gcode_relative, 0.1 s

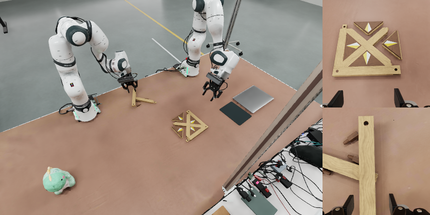R -22 -122 57, 29 4 -96, -46 -87 -17, 56. L 460 276 178, 5 -56 -83, -100 -10 0, 75. Camera 1061 -512 1104, -56 36 -75, 53 85 1

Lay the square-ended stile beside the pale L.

T1 G91 G1 X0.7 Y-0.2 Z-2.8 A0.0 B0.0 C0.0 S55.8
T2 G91 G1 X0.0 Y0.0 Z0.0 A0.0 B0.0 C0.0 S75.9
